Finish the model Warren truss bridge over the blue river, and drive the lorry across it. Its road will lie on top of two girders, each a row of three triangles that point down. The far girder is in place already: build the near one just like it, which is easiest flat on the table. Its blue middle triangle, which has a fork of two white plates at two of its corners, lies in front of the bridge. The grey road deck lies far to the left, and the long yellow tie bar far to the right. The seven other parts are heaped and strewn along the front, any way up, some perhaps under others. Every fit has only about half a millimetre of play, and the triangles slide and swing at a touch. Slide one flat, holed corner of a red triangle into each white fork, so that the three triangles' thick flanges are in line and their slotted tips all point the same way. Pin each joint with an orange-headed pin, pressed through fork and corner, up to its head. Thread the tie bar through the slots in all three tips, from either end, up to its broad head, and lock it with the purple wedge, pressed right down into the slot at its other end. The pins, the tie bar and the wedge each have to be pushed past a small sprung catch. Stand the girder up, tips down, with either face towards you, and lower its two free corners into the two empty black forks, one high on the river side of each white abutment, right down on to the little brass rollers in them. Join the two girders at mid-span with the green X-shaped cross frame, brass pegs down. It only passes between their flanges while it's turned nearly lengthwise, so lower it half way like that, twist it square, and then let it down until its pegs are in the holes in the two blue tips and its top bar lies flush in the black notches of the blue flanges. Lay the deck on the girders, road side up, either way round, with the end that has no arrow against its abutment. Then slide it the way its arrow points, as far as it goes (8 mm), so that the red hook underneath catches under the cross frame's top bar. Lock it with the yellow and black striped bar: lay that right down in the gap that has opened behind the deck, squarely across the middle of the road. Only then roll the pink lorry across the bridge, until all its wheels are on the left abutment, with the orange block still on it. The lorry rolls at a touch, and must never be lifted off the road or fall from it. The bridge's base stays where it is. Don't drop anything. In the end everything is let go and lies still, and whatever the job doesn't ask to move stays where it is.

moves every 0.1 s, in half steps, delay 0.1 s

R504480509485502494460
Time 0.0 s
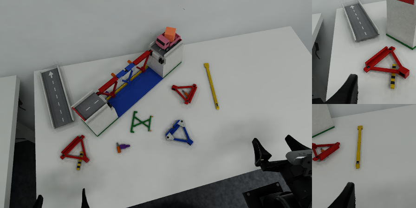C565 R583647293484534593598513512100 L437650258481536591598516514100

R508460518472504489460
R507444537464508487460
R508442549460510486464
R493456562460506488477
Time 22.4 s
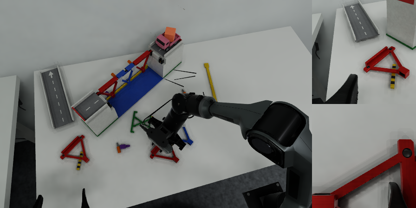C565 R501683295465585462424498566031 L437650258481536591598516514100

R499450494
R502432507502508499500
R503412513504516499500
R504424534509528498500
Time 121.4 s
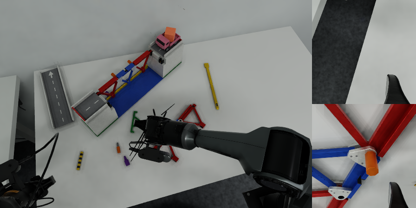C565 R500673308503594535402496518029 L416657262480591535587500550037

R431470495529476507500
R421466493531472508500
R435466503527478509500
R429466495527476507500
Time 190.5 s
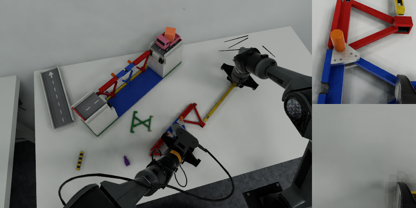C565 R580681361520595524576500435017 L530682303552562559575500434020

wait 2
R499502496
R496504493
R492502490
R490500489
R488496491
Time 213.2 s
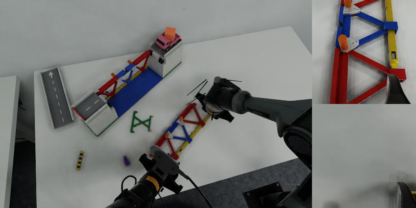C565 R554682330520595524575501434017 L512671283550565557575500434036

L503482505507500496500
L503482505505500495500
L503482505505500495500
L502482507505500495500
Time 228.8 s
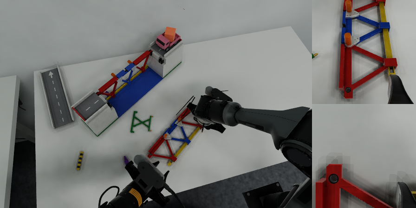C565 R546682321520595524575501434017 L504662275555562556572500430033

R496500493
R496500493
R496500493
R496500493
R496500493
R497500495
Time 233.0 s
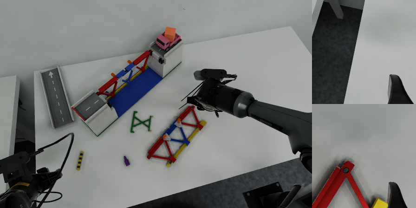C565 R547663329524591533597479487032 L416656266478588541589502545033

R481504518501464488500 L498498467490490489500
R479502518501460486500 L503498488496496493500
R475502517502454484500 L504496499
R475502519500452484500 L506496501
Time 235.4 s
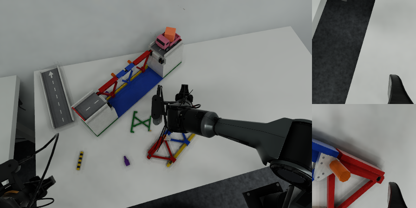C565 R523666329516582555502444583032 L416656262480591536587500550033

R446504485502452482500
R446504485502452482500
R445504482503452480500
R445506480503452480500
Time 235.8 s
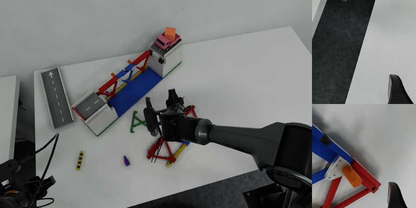C565 R517666327512581558475446580032 L416656262480591536587500550033

R444506478503452480500
R444506476504454483500
R445504474504454483500
R445504472504452483500
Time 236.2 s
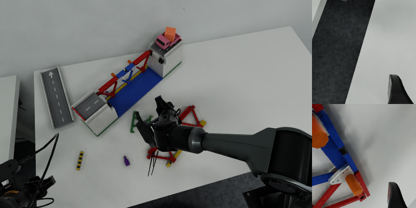C565 R510667323508579561450450571032 L416656262480591536587500550033

R444506468505452481500
R445506466505452481500
R443506463505452481500
R443506463507452481500
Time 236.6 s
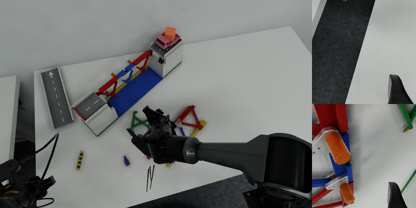C565 R503667317502578563429457555032 L416656262480591536587500550033

R444506459507452481500
R445506458507452481500
R445506456507454481500
R446506454507454481500
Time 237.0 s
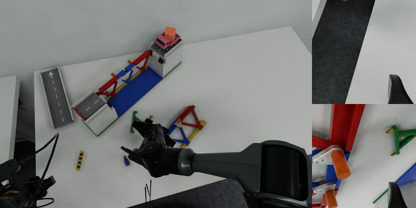C565 R496668311495576565413465534032 L416656262480591536587500550033

R446506450509452482500
R449508448509452482500
R449508446509452482500
R452510443509454480500
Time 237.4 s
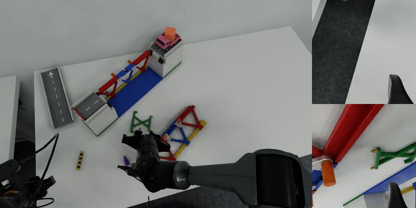C565 R489668303488574566404475510032 L416656262480591536587500550033

R453510439509454480500
R452508437511452482500
R455506441510456484500
R460506447508460485500
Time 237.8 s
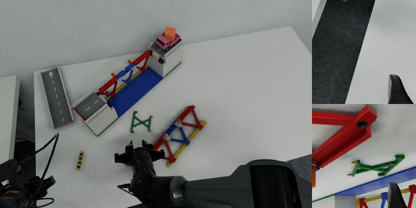C565 R484669294481573566402487486032 L416656262480591536587500550033

R466508455507466487500
R475506469504476493500
R478506474503480495500
R477504476503482497500
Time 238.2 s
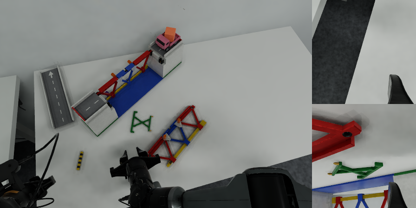C565 R480670288476572566404495471032 L416656262480591536587500550033

R477504476503482497500
R478506474503482497500
R479506476501482496500
R479506476501484496500
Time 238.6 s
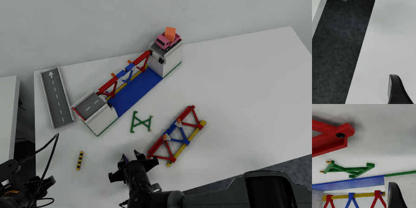C565 R479670286474571565407499464032 L416656262480591536587500550033

R479504476501484496500
R482504481500488498500
R487506485500490500500
R490506489500494500500
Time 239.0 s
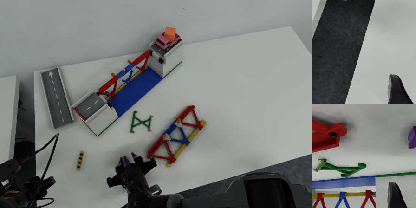C565 R477670284472571565409501459032 L416656262480591536587500550033

R490506491
R490506491
R492506492
R491504494
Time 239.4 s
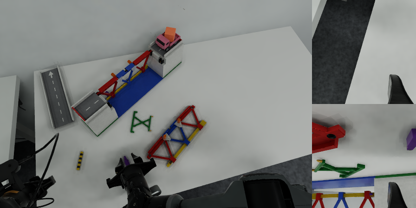C565 R477671283472571564409502459032 L416656262480591536587500550033

R493502494
R497500497
hold
hold
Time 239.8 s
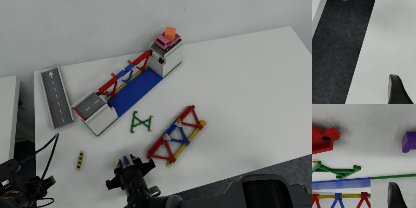C565 R476671282471571564410501457032 L416656262480591536587500550033

hold
R500518502500498502500
R500534502
R501540502498498501500
R507540504
R509534504
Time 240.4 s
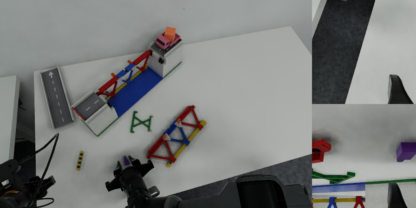C565 R474675282468571563411500454032 L416656262480591536587500550033

R511524505
R511522507
R511522507
R511518507
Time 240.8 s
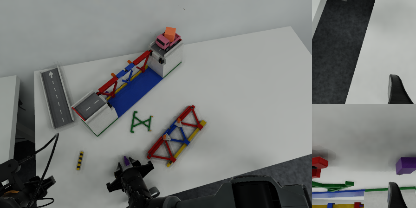C565 R474678281467571562411500454032 L416656262480591536587499550033

R511520507
R509522506
R511520507
R509518506
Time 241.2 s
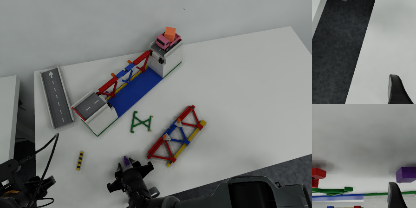C565 R474680281467571562411500454032 L416656262480591536587499550033

R504516507
R506514508
R504508507
R504504507
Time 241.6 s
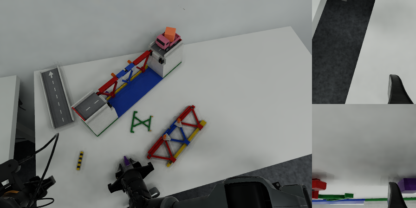C565 R475682281468571562411501454032 L416656262480591536587499550033

R504502509
R504502509
R504502509
R504502507
R503500505
hold
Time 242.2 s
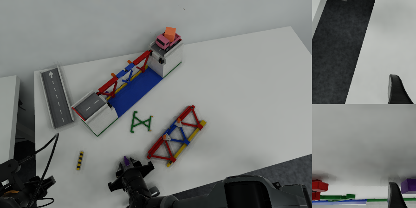C565 R475682282468571563411500455032 L416656262480591536587499550033

hold
hold
R502500500500500500475
R502500500500500500475
R500500500500500500489
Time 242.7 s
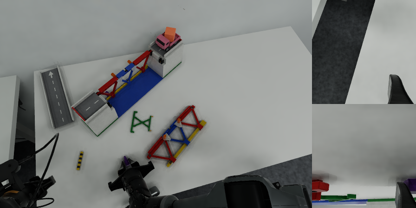C565 R475682282469571563411500455016 L416656262480591536587499550033

R502502500500500500494
R502500500500500500494
R502502500500500500494
R502502499
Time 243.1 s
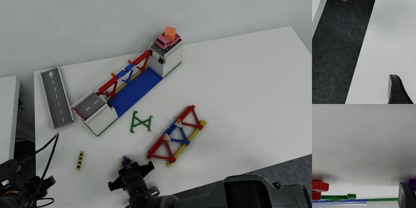C565 R475682282468571563411500455013 L416656262480591536587499550033

hold
R503470495498500500490
R504440491496502501490
R507438479482508508490
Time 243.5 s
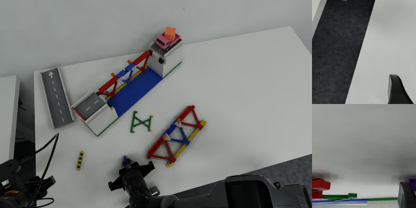C565 R475681282468572562411499455013 L416656262480591536587499550033

R513446472470514513490
R515466465463518518490
R512480458458518519490
R511488455456518518490
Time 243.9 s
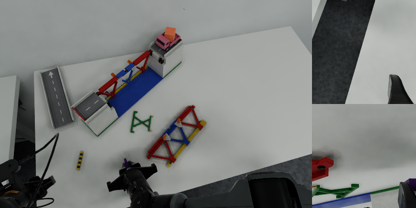C565 R477673278467578553408486463013 L416656262480591536587499550033

R509488455456518518490
R508486452458520521490
R506486452458520521490
R506486452456520520490
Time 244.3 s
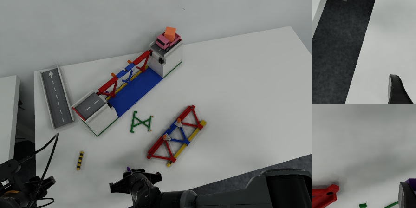C565 R479671270465586537407470481013 L416656262480591536587499550033

R506486452456522520490
R503486453456524520490
R501486455458524521490
R500486457458526521490
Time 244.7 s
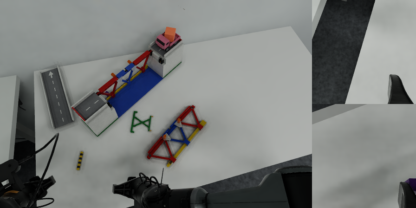C565 R481670264461589523408460498013 L416656262480591536587499550033

R502484459458526521490
R501484461458528519490
R501484463458530519490
R500486467458532519490
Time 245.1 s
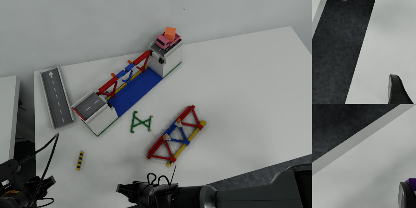C565 R482670258456589510413455521013 L416656262480591536587499550033

R501486471460532519490
R501486478463534518490
R500486482463536518490
R499486485463538518490
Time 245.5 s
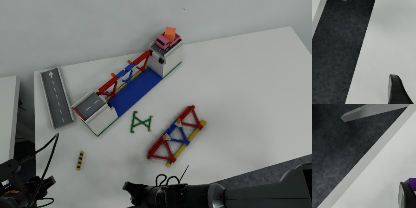C565 R484669253450587500423455545013 L416656262480591536587499550033

R500486490465538518490
R501486496467540517490
R501488502468540515490
R502488509469542515490
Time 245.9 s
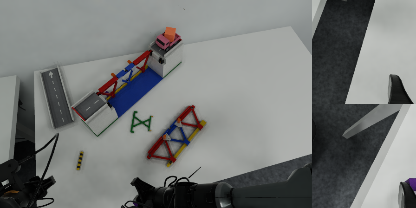C565 R486669252444583496437461567013 L416656262480591536587499550033

R505490512471544516490
R503488513478538515490
R501488513481532512490
R499488512485526511490
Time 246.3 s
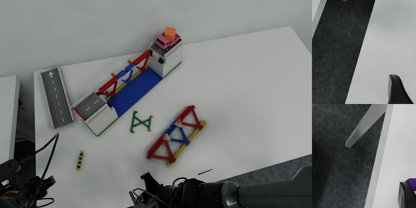C565 R488670254439579497457470585013 L416656262480591536587499550033

R499488512487522509490
R502490517487528509490
R505490522485534511490
R511490531483542512490
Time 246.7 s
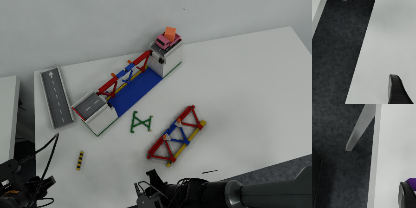C565 R489670255437578500468475591013 L416656262480591536587499550033

R514490536485544513490
R517486541486546513490
R518484544486548513490
R521482546488548514490
